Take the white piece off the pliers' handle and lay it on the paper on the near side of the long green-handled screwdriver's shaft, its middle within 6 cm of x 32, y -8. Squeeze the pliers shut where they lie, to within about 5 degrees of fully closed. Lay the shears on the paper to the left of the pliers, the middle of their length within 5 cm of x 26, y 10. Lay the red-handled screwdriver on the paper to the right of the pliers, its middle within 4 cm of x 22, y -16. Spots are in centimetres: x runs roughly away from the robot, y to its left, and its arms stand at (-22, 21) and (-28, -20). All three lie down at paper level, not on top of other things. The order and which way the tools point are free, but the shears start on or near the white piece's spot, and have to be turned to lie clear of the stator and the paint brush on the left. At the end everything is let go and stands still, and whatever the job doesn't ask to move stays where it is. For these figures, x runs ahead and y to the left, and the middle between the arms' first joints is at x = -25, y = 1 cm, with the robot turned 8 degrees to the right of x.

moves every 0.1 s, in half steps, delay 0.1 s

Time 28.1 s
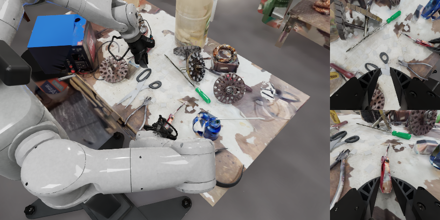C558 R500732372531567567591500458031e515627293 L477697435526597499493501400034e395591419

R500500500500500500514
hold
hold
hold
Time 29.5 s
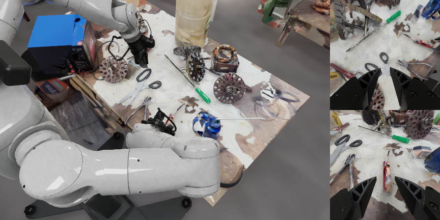C558 R495722373529573562591500458052e516620293 L477697435526597499493501400034e395591419

R435486540480498510513
R439494539482496509507
R439496539482496509514
R440498535480498508513
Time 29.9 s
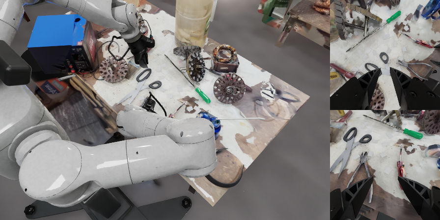C558 R483721379523584549591500459070e514618303 L477697435526597499493501400034e395591419

R442494535482498509507
R465496524489498506500
R474498519493498505513
R471500515491500504513
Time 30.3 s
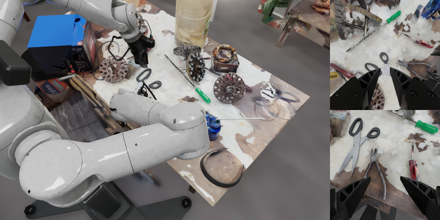C558 R475721384518590541592500460082e511619312 L477697435526597499493501400034e395591419

R470498518491498504508
R475498515493498503500
R481500513493500503500
R482500509493500503500
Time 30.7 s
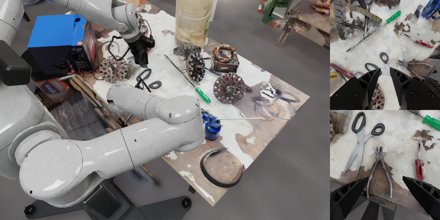C558 R470721386515592535592500460089e509619316 L477697435526597499493501400034e395591419

R488498510
R486500507498498502500
R487500505495498503500
R486498507
